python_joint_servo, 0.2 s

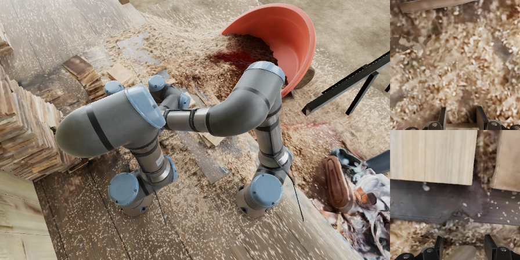R joints -30 -117 -104 -48 92 110, 411 179 -3, -2 3 -100, -78 -63 0, 52. L joints -59 -92 -138 -41 89 -53, 382 336 -5, -1 -4 -100, 99 -10 0, 42. Camera -181 16 984, 48 -2 -88, 1 -100 2
right.servo_j([-0.532, -2.050, -1.807, -0.841, 1.603, 1.921])
right.gripper.move(0.052)
left.servo_j([-1.031, -1.614, -2.407, -0.716, 1.545, -0.933])
left.gripper.move(0.042)

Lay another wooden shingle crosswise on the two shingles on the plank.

right.servo_j([-0.532, -2.051, -1.808, -0.839, 1.603, 1.921])
right.gripper.move(0.038)
left.servo_j([-1.032, -1.616, -2.407, -0.715, 1.545, -0.935])
